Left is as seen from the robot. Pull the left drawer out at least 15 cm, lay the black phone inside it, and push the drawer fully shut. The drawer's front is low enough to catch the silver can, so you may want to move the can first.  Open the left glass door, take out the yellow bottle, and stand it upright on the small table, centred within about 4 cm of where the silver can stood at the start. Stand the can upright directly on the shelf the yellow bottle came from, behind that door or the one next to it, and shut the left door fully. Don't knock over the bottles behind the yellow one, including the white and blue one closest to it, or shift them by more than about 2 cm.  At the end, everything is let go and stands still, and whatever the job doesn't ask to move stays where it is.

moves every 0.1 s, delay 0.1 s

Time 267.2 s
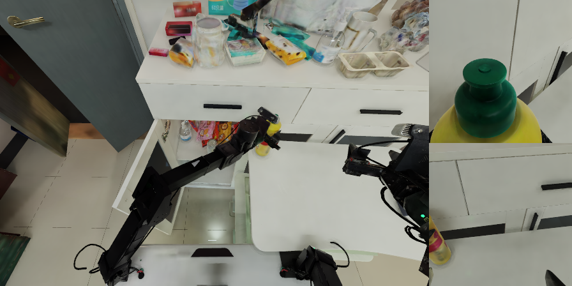C556 R590587301520541589598501478087 L555631354574521564566499425063

L496533497493500509490
L496532497493500509490
L496532497493500508490
L496532497493500508490
L497532497493500508490
L497532497493500509490
L497532497493500509490
L496532497493500508490
L496532497493500508490
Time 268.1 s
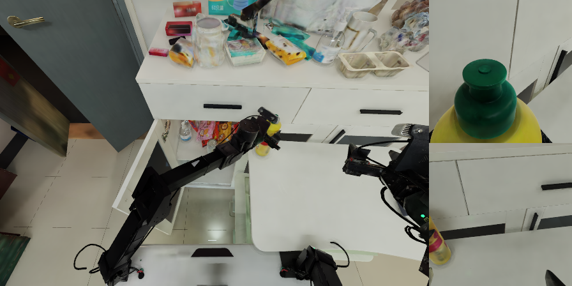C556 R590587301520541589598501478087 L555631354574522564566499425063

L497532497493500508490
L497532497493500508490
L497532497493500508490
L497532497493500508490
L500500500500500500490
hold
L500502500
L500502500
L500502500500500501526
L500502500500500500526
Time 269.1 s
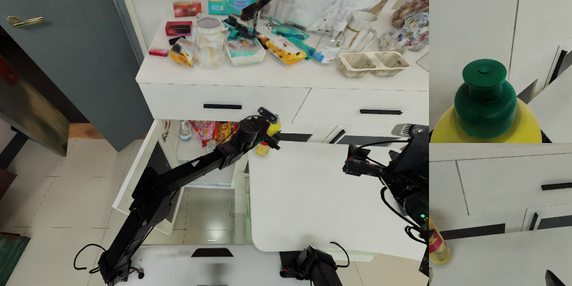C556 R590587301520541589598501478087 L555631354574522564566499425063

L500502500500500500521
L500497501501500499505
L501496501
L501496501
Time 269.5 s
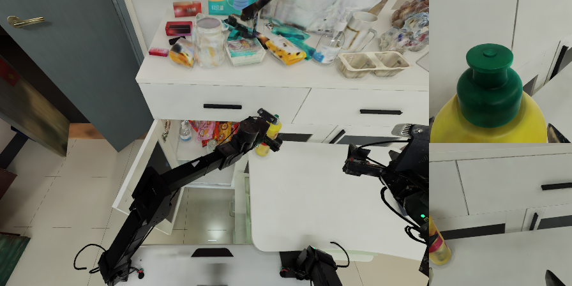C556 R590587301520541589598501478087 L555633354574524563566499425087

L501496501
L489495492
L478494483
L472486478
L472476478503500496500
L479479484503500496500
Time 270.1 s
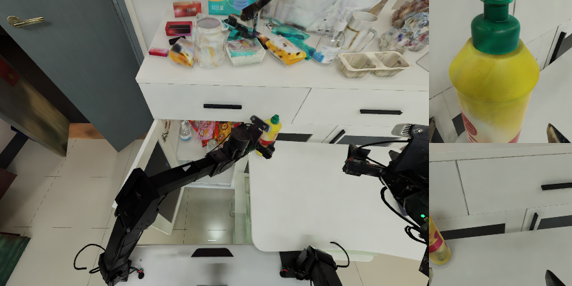C556 R590587301520541589598501478087 L546635346573527563566499424087

L478485485502500498500
L472489483500500500500
L472487483
L471486485500501501500
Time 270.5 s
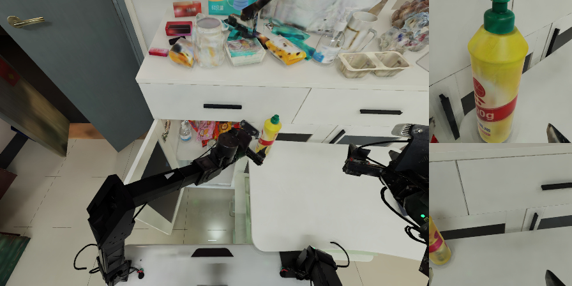C556 R590587301520541589598501478087 L537632339573528563566499424087

L469490485499501503500
L466492485498501504500
L478494490499501502500
L478495490498502503500
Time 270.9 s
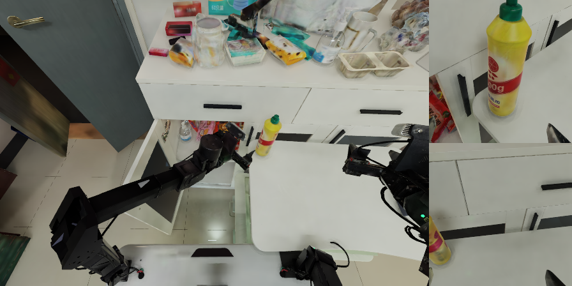C556 R590587301520541589598501478087 L525630333572532562565499424087

L472496487497502505500
L466494484497502505500
L477495490499501503500
L478498489498501504500
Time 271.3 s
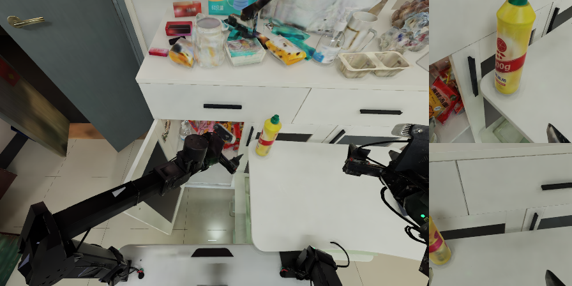C556 R590587301520541589598501478087 L514628328571538559565499424087

L472498486497502505500
L466495484497502505500
L477496490498501503500
L477499489497502504500
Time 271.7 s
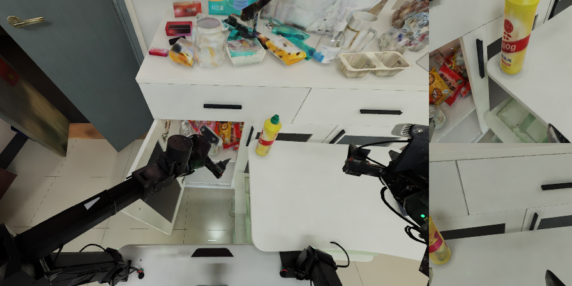C556 R590587301520541589598501478087 L504627323569544557564499423087

L471500487497502505500
L465497486497502505500
L477498490498502504500
L477500490498502504500
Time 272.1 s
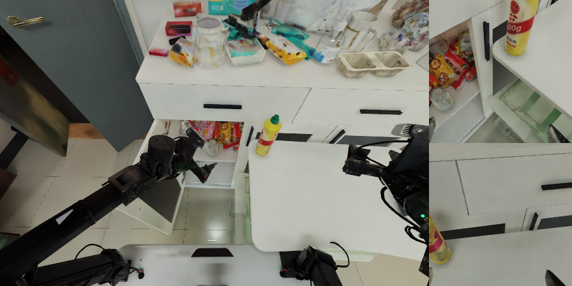C556 R590587301520541589598501478087 L492627318567551555564499423087

L471501488497502505500
L465499488497501505500
L477500491498501503500
L477502491497502503500
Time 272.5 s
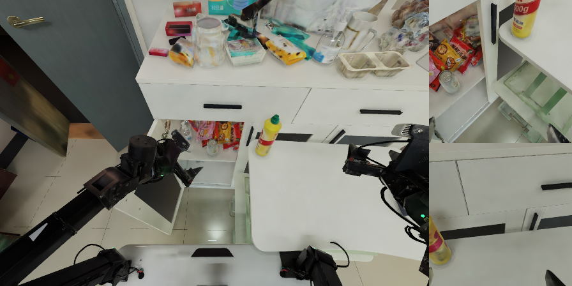C556 R590587301520541589598501478087 L481626315564556552564499423087

L470502491497502504500
L464501490497501505500
L477501492498502503500
L477501493498503503500
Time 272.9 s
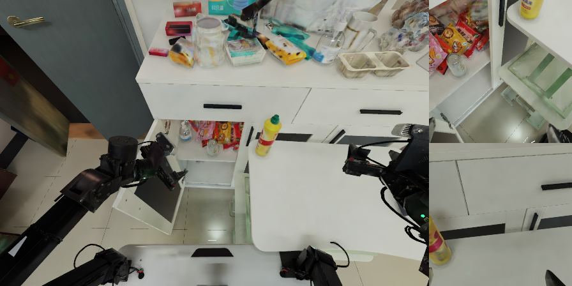C556 R590587301520541589598501478087 L469627311561562550564499424087

L471500493498502503500
L465500493498501504500
L478499494499502502500
L478500494499503502500
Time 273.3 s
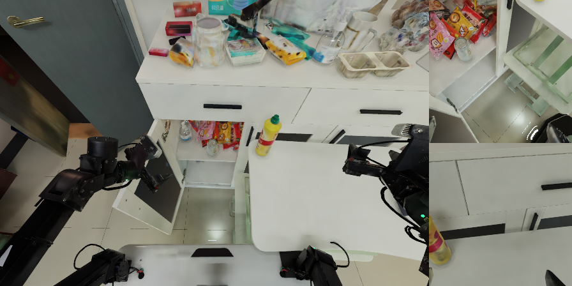C556 R590587301520541589598501478087 L458628309558566548565499424087

L472500494498503502500
L466501494498502503500
L479501494499503502500
L479501494498503502500
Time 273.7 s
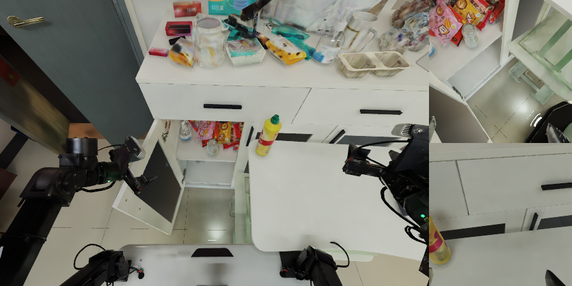C556 R590587301520541589598501478087 L445629307555570546566499425087

L472500495498502502500
L465502494498502503500
L479501495499503502500
L480502496499504501500
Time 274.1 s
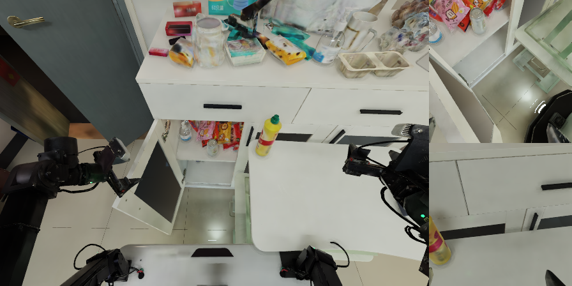C556 R590587301520541589598501478087 L433630305551574544566499425087

L473504497498503501500
L466506497497502503500
L481503497499503501500
L482505499499504501500
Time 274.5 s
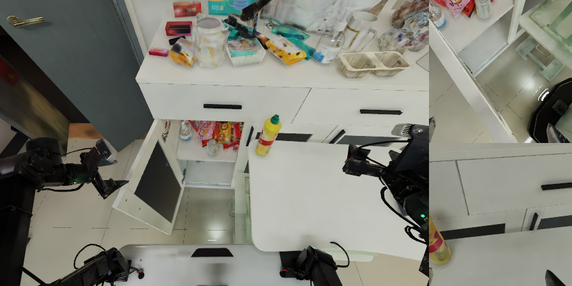C556 R590587301520541589598501478087 L422632304549577541566499424087

L478508502499504502500
L476510502498503502500
L486505500499503501500
L490505500499503501500
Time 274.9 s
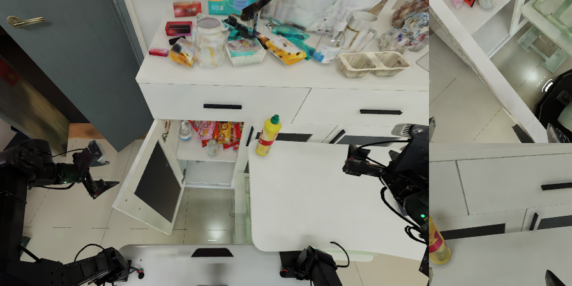C556 R590587301520541589598501478087 L413636305548579538563499423087

L490505501
L489506501499502501500
L491504501
L493503501499501501500
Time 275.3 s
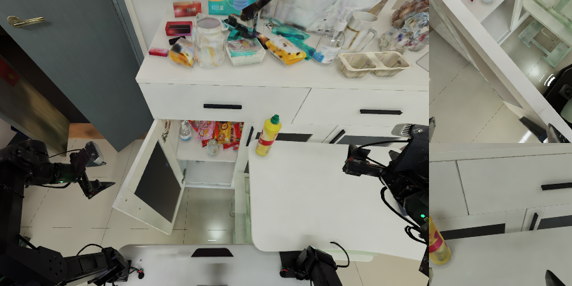C556 R590587301520541589598501478087 L409638306548580537562499421087

L494503500
L494503500499501500500
L494503500
L494502500499502500500
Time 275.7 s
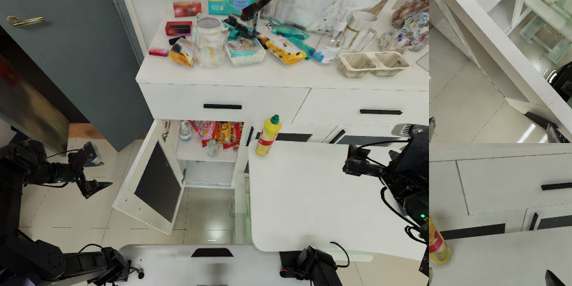C556 R590587301520541589598501478087 L406639306547581536561499421087

L497501500
hold
L501499499
L501499499
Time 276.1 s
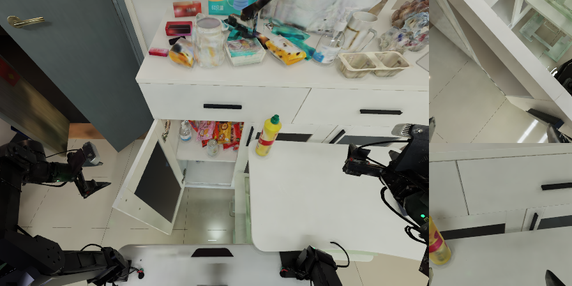C556 R590587301520541589598501478087 L405640306547581535560499420087

L501499499
L502499499
L502499499
L501500499
hold
L503512498499503501460
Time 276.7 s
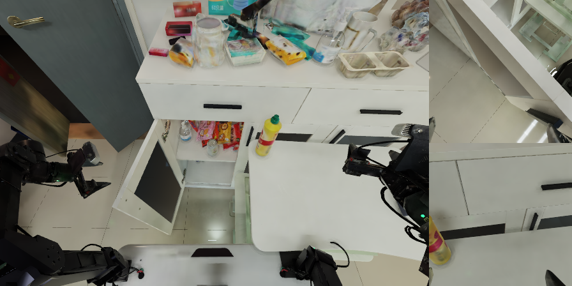C556 R590587301520541589598501478087 L405640306547581535560499420087

L506524497499505501460
L507531497499507502460
L507532498500508502460
L511530497500507502460
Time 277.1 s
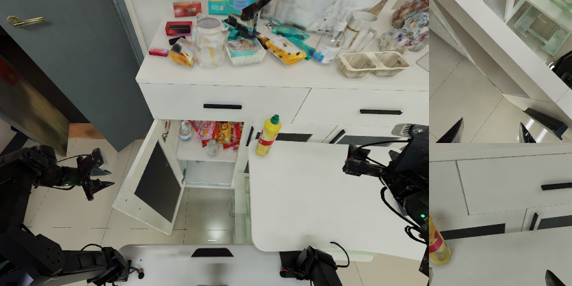C556 R590587301520541589598501478087 L407649305548582530555498416034

L516528495500505501474
L524516493502500499493
L529505493503496497500
L534499494504493495500
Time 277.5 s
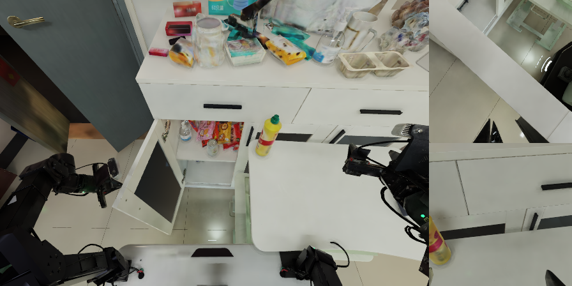C556 R590587301520541589598501478087 L415658302549583527550499414000

L538499496503492493500
L531498497502494493500
L533497498502494492500
L536498500503493493500
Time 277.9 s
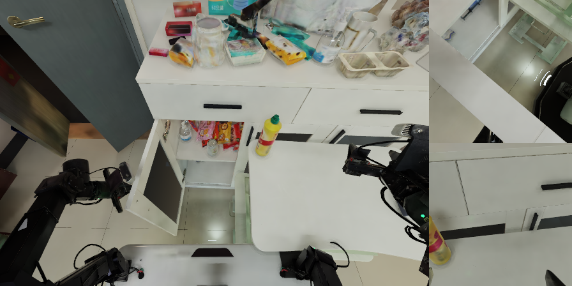C556 R590587301520541589598501478087 L425659300549581533556500417000

L537498501503493493500
L537499503502492493500
L537499505502491494500
L535499507503491494500
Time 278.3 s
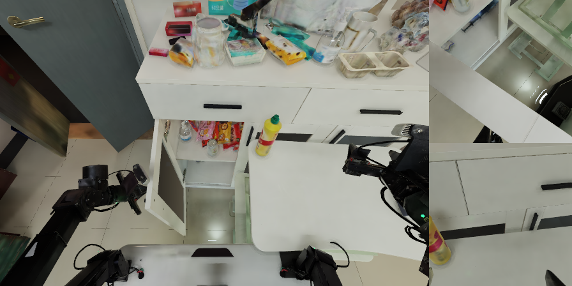C556 R590587301520541589598501478087 L441659300551576541562500422000

L535498510504491494500
L535498512504491494500
L534496513504491494500
L534496515504491494500
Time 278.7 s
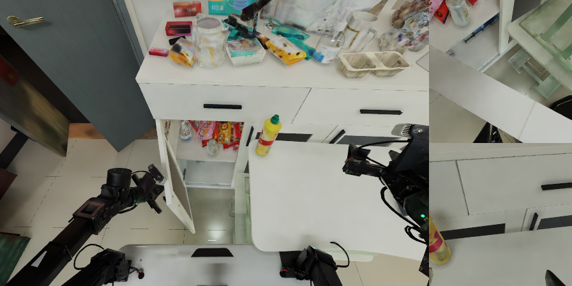C556 R590587301520541589598501478087 L454660302551572548569500427000

L535496517505491494500
L534496518505491494500
L533495521506491494500
L533494523506491495500
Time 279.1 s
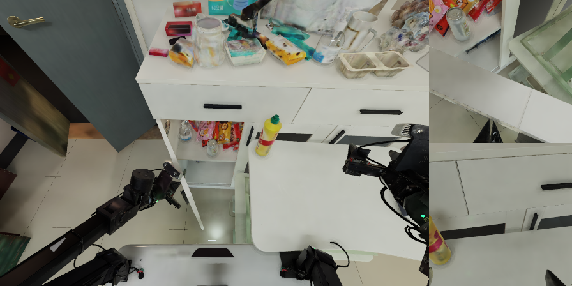C556 R590587301520541589598501478087 L466661306549568554574500433000

L532491524507491494500
L532490526507492493500
L532490528507492494500
L531490528507492494500
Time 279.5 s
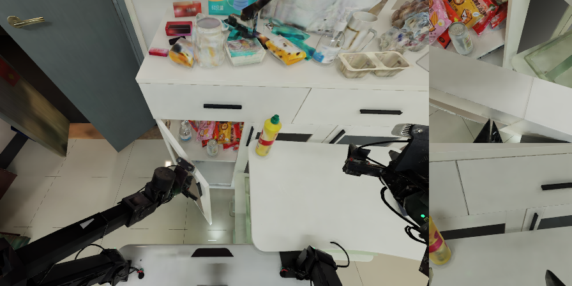C556 R590587301520541589598501478087 L477662313546565561580500439000

L530490529508492494500
L529490531508491494500
L527490530507492494500
L525491532507492494500
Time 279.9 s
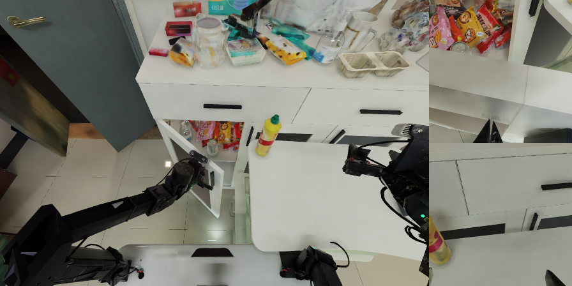C556 R590587301520541589598501478087 L489662324542558569585501447000

L524491534507492494500
L523491533507492495500
L521491533507492495500
L520491535507492495500
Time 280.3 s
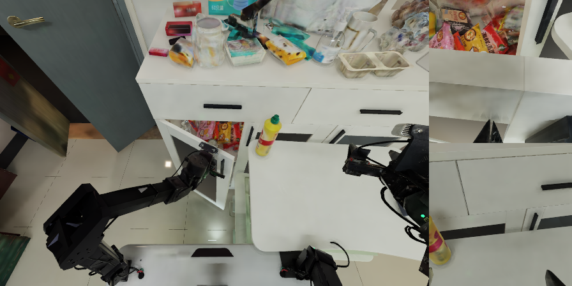C556 R590587301520541589598501478087 L498662336538553576589502455000

L518491535507493495500
L517492535507493495500
L515492537507492495500
L509492526506494496500
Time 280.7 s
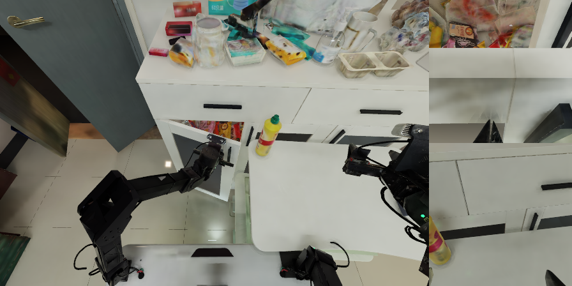C556 R590587301520541589598501478087 L504662347534548581592502461000

L506492524505495496500
L508492527505494497500
L508493530506494497500
L505494528505494497500
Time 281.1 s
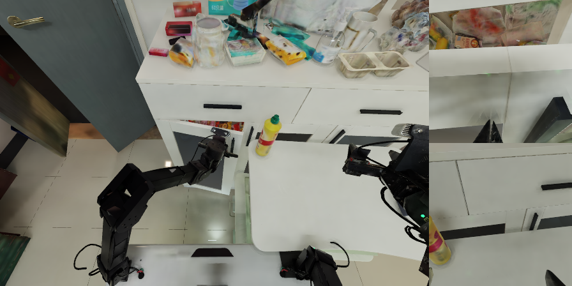C556 R590587301520541589598501478087 L508662358529542586594501467000

L502494521504495497500
L501493518504496498500
L501494516504496498500
L501494515504496498500
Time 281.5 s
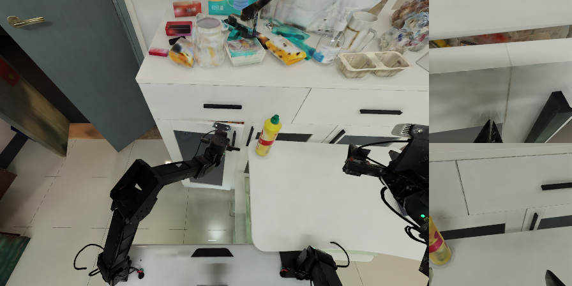C556 R590587301520541589598501478087 L509662365526539588596501471000

L500494513503497498500
L500493511503497498500
L500494511503497498500
L500494510503497499500
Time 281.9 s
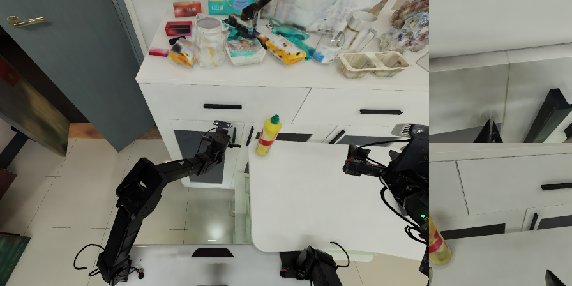C556 R590587301520541589598501478087 L510662369524537590597501474000

L499494510503497499500
L499494510503498499500
L499494508502498498500
L498494507502498498500
